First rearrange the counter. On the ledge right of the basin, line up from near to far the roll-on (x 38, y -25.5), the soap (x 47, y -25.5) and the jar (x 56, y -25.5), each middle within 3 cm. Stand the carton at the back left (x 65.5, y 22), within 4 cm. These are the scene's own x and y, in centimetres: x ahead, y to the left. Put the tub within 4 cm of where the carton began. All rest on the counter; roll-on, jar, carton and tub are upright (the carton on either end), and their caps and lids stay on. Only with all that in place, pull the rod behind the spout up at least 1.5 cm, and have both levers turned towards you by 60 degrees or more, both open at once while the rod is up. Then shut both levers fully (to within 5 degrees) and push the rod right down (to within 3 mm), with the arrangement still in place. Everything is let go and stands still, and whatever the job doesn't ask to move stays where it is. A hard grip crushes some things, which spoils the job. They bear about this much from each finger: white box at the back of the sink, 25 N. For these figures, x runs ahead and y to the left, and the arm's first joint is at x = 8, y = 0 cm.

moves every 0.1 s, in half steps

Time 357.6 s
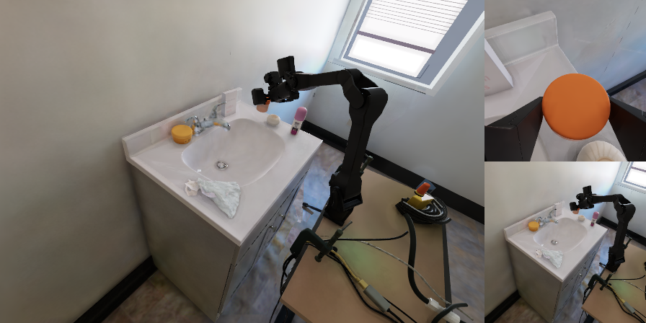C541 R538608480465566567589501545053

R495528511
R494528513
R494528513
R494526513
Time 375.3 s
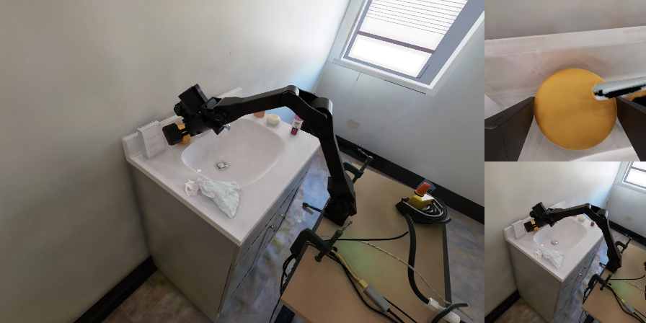C541 R461620420444566550568502574070

R507496492500500500495
R514488483500500500505
R512490487
R506488481
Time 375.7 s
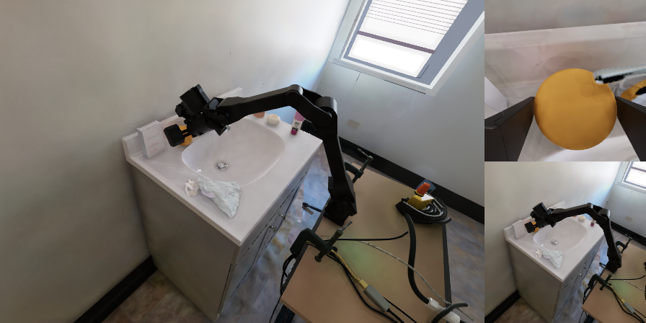C541 R463618418444566550567501574070

R505490476
R505488472
R503488476
R505490478
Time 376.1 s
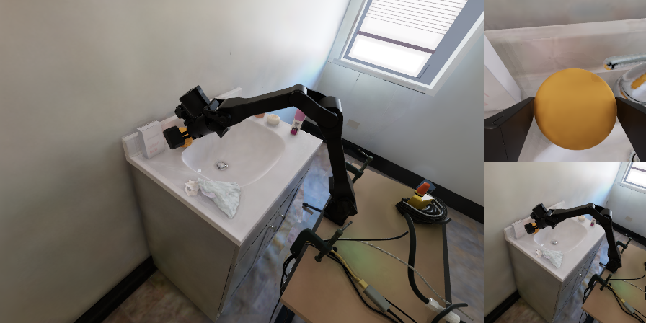C541 R464617413444566550567501574070

R506492481
R503490482
R503492482
R503492484
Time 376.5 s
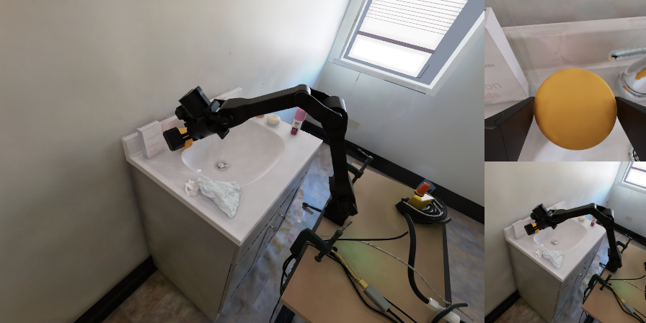C541 R465616409444566550567501574070

R501494490
R502484494
R505474497
R507464498
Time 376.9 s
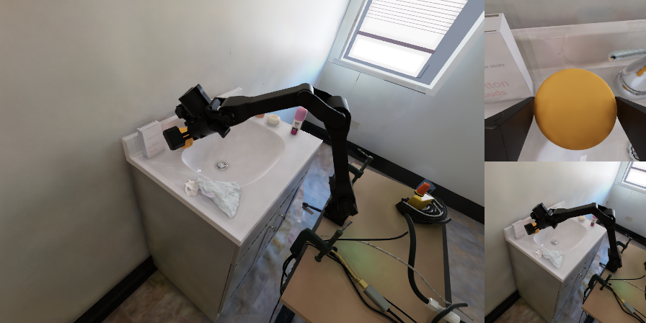C541 R465613408444566550567501574070

R506466495
R504474495
R503488499
R498494499
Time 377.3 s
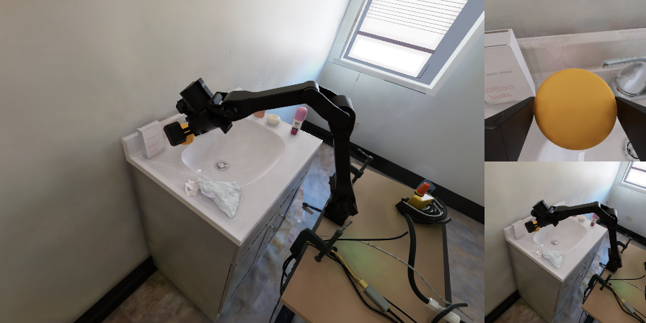C541 R466609407444566550567501574070

hold
R499494502
hold
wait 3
R513474498
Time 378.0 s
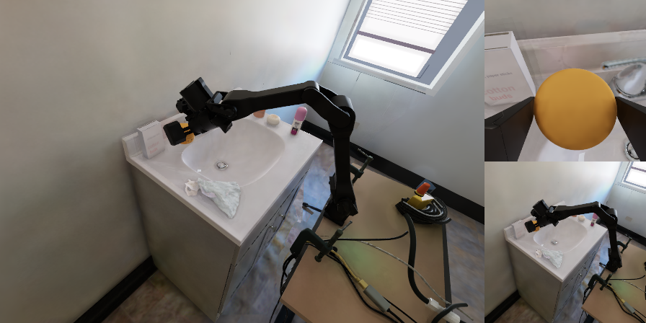C541 R466608408444566550567501574070

R545420495498496499500
R574378492500494500500
R568392490499494502500
R533450494
